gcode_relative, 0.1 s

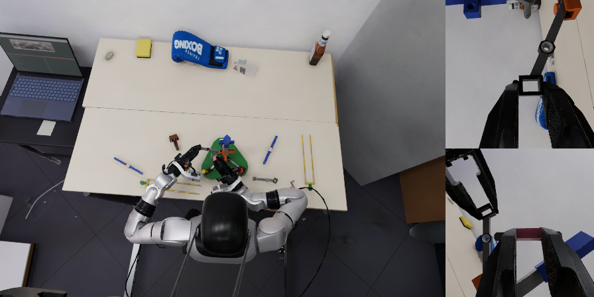R 252 40 202, 65 65 39, 5 -55 84, 19. L 299 113 184, 78 -62 -8, -2 10 -99, 18. Camera -13 14 1079, 33 1 -94, 6 -100 1

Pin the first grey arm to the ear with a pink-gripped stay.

T1 G91 G1 X0.0 Y0.0 Z0.0 A0.0 B0.0 C0.0 S0.0
T2 G91 G1 X0.4 Y-3.6 Z4.8 A3.9 B0.4 C-0.1 S0.0
